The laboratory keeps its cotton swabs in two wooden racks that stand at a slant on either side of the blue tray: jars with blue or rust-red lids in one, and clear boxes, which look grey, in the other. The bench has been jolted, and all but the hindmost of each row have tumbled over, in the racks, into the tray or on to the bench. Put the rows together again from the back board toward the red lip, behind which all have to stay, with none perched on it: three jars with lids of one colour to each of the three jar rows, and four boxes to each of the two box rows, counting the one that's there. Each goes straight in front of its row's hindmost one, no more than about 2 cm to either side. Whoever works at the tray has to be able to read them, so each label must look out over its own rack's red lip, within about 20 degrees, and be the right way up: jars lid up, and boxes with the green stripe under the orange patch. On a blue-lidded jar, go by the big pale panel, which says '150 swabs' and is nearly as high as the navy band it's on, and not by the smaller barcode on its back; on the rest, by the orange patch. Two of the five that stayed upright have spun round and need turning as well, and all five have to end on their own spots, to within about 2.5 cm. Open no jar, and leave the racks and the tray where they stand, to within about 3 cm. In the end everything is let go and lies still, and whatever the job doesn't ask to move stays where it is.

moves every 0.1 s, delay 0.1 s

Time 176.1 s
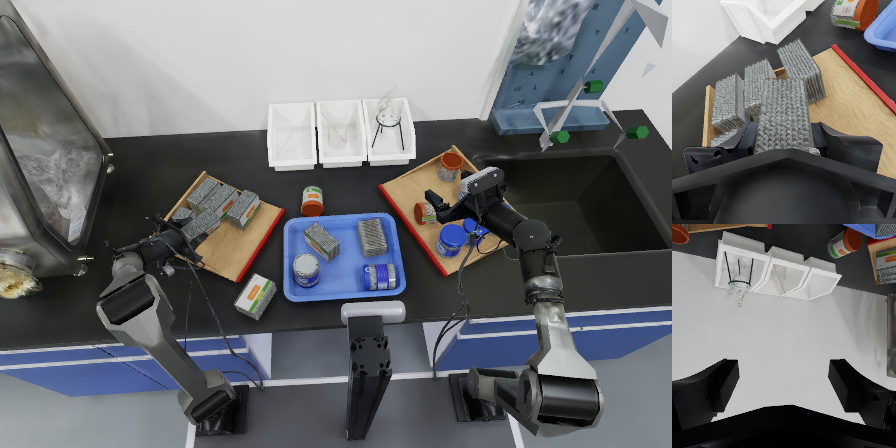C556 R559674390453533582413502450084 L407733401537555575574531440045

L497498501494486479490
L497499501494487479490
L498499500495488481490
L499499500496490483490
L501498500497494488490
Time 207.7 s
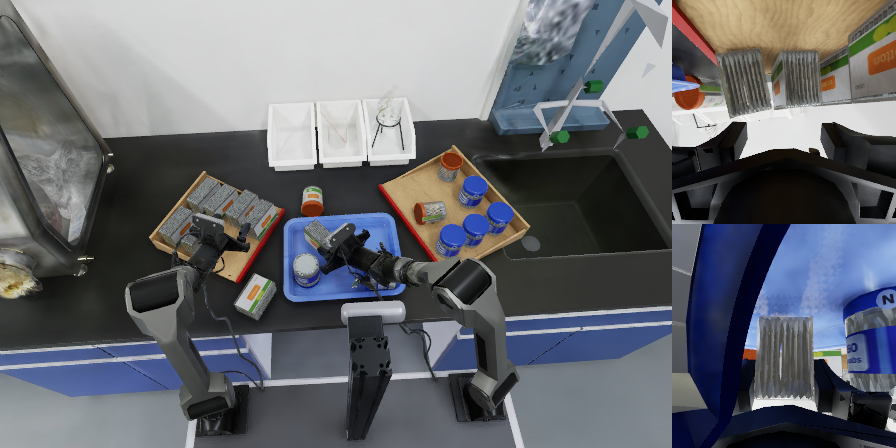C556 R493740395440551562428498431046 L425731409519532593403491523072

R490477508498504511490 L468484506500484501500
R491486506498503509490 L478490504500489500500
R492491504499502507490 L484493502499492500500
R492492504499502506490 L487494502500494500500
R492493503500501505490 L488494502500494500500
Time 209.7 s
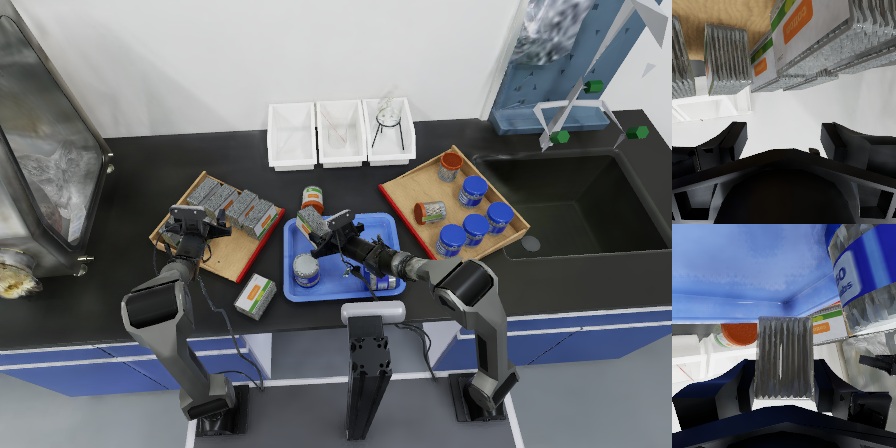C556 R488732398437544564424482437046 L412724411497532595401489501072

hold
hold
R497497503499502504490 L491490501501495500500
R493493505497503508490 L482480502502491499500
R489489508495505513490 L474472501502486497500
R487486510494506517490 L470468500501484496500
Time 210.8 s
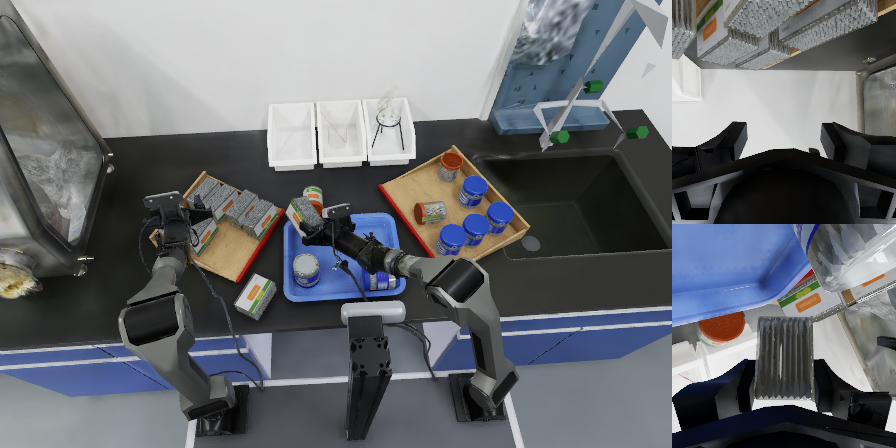C556 R481727403433534566427457447046 L397712410474535590404499473072

R484477511492505523490 L495500493492490482500
R484477510492504523490 L502503494492493481500
R484476510492504523490 L510504496492497479500
R485475510492503524490 L516503497493499478500
R486473510493503524490 L523501498494502477500
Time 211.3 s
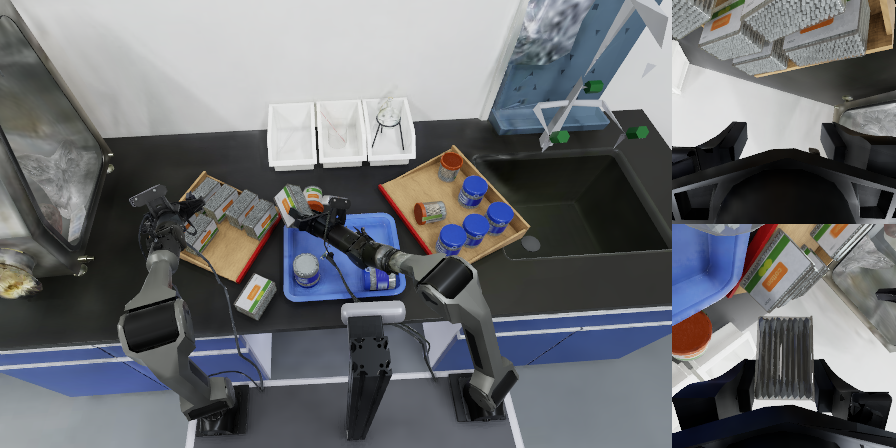C556 R474721407430522567440430460046 L396712408474550582412521459072

R486472509493502524490 L529498499495505478500
R487471508493501524490 L533494501496507478500
R487470508493501524490 L536492501497508478500
R488470507493500524490 L540489501498510478500
R488468507494500524490 L543486501499512477500
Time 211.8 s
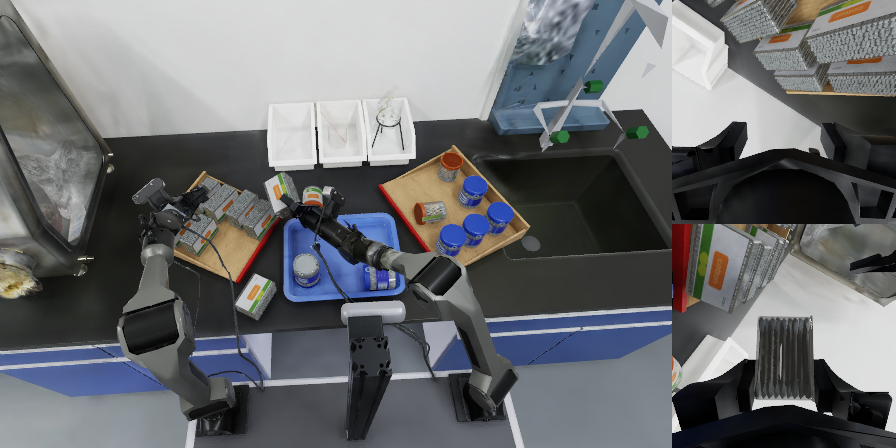C556 R467713412427508568467409476046 L408708410496557582422550462072

R488467506494499524490 L546482501500514478500
R489467505494499524490 L547480500501515478500
R493473503497499517490 L536488498500512484500
R494472502497498517490 L537486497500513484500
R494469503497498519490 L540483497501515482500
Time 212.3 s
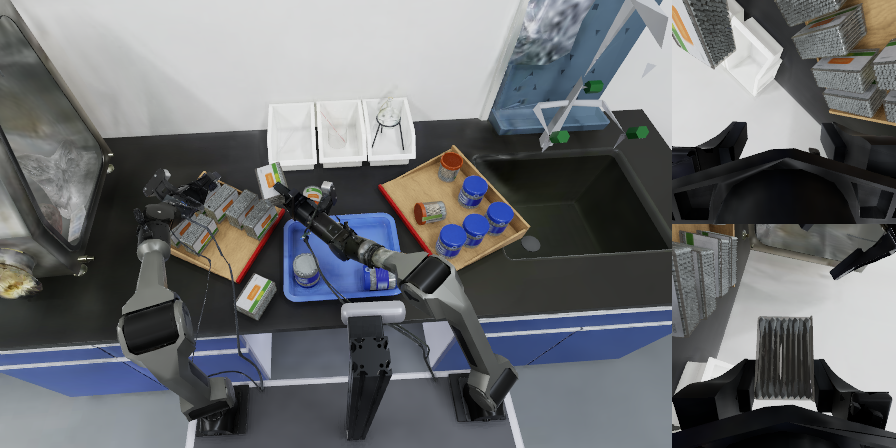C556 R462707414427497568492401487046 L421700412518551584432568473072

R495472502498498515490 L535487496501513485500
R495470501498498516490 L537487495501514483500
R495469500498497517490 L538487494501515482500
R496470500499498515490 L536488493501515484500
R496468500499497517490 L538486492501516482500
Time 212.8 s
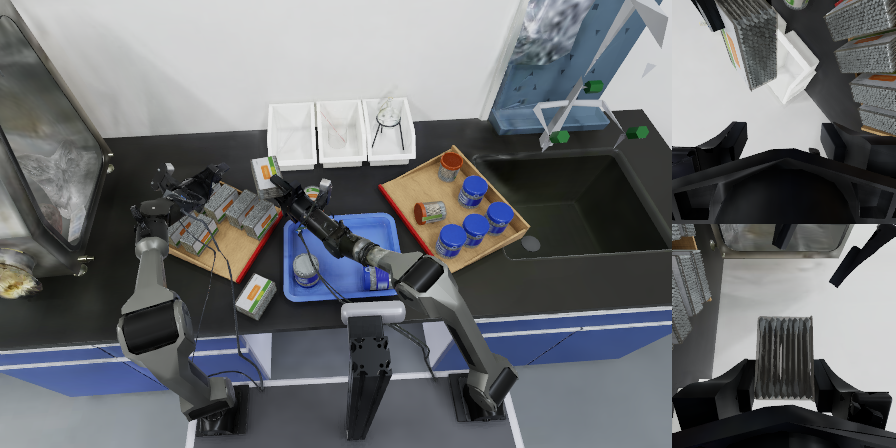C556 R459701416427487567513401495046 L430692412535542584442580484072

R495466500498496519490 L540484491502518480500
R496465499498496519490 L539483490502518479500
R497466499498496518490 L537483488503518480500
R499471498500497512490 L529488489502514485500
R501476498501499507490 L523492491501511489500
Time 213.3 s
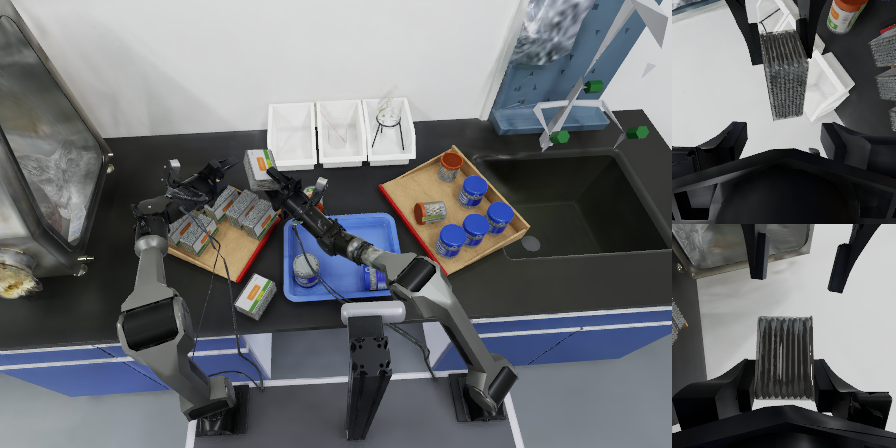C556 R456696417429476566534406504046 L438686412550530581455589494072

R502480497503500504490 L519496492500510491500
R503481497503500502490 L518498491499509492500
R503480497503500502490 L518498491499509492500
R503480497503500502490 L518498491499509492500
R503481497503500502490 L517499492499509493500
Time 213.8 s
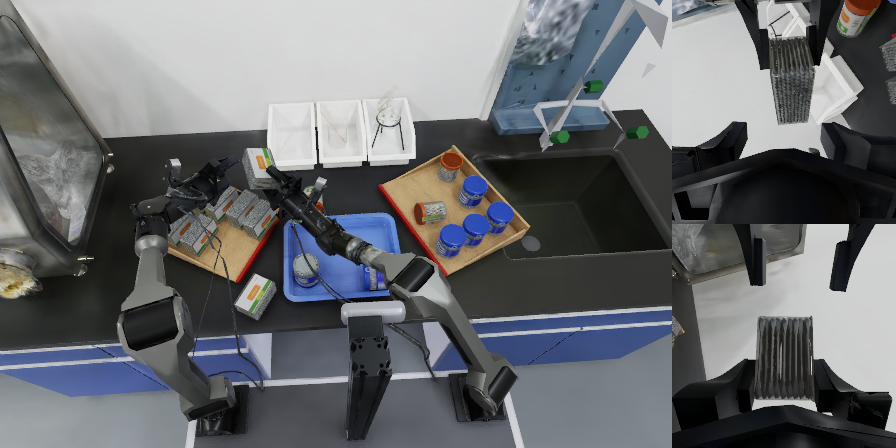C556 R456695417429475566536407504046 L439685412553528580458591496072

R502484498503500501490 L513501493499507495500
R502489498 L510501494499506497500
R501495499 L506500496499504498500
L503500497
R500502501
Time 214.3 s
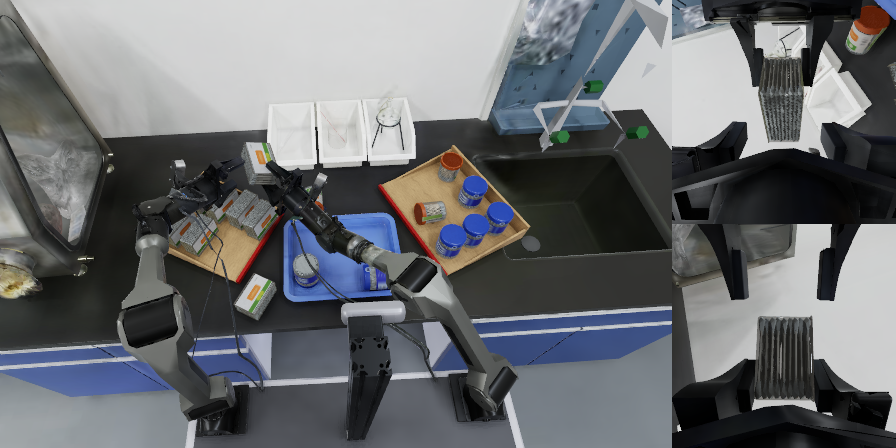C556 R457690417430473565538408502046 L443686410559526577462592497072

R500503501
R500502501
R500502501
R501502501
R500502501
R500502501
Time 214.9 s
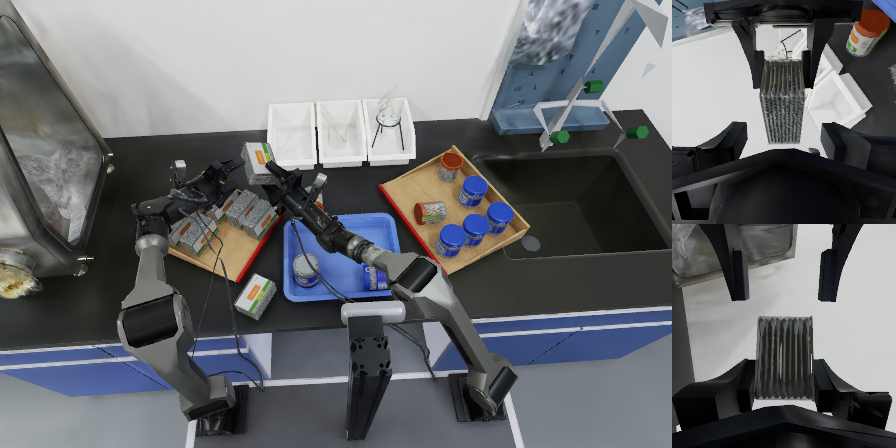C556 R457690416429472565537407502046 L443686410559526576463593497072

R500502501
R500502501
L506502508
L511503516501499501500
L509502514
L511502515
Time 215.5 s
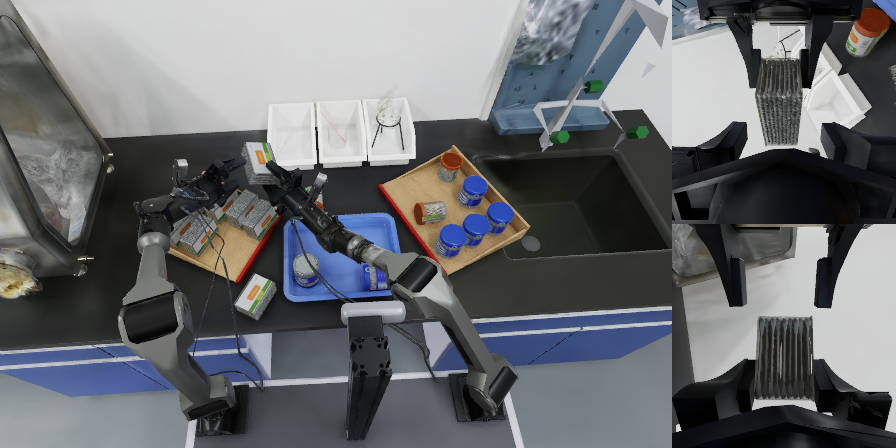C556 R457690417429472565537407501046 L444687412559527576463593497072

L511500515
L511500514
L510499512
L508498511
L508497510
